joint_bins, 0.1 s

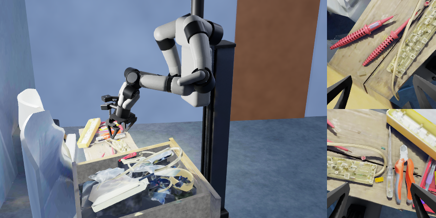R joints 25 14 -13 -139 1 86 2, 407 -127 125, 41 8 -91, 21 -98 1, 89. L joints -20 46 -39 -121 8 72 -34, 461 137 167, 15 -21 -96, -82 -57 0, 89. Torso joints 720. Base. Camera 847 1617 831, -35 -87 -34, -93 37 0

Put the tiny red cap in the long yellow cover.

128 128 128 128 128 128 128 253 128 128 128 128 128 128 128 253 128 132 128 128
